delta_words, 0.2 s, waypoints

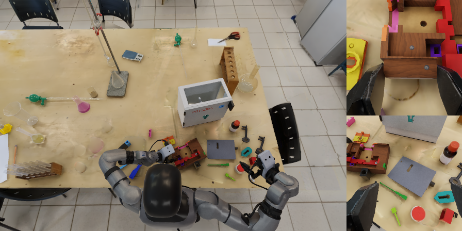R 318 774 179, -41 61 68, 86 2 51, 80. L -15 990 249, 65 71 29, 43 -2 -90, 53. Camera 1024, -1 90 44, 100 1 0

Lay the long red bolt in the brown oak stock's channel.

R right 0 L left 10 up 2 near 2 cw 9 close 12
